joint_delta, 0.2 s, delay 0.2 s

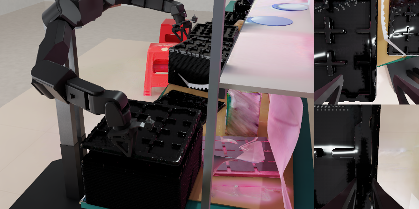R joints -37 61 18 -48 -59 26 77, 546 -638 232, 23 1 -97, -3 -100 -2, 25. L joints 32 -83 -42 89 84 -14 -62, 495 505 290, 30 -12 -95, -30 -95 2, 79. Torso joints 22. Base. Camera 904 -1643 899, -23 87 -43, 97 26 0

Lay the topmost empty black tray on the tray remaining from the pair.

R504502497477494457507475 L500500503501500499500501 B500500500
